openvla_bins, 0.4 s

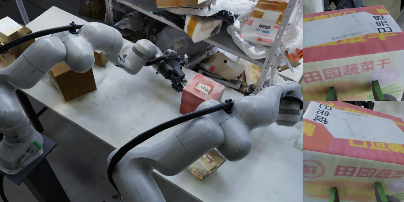R 299 25 1405, -97 -8 23, 19 30 93, 51. L 162 -56 1455, 58 66 -48, 3 -60 -80, 51. Camera 1260, 0 -61 -79

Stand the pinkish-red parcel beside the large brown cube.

99 102 138 154 140 107 148 103 104 136 159 148 127 149
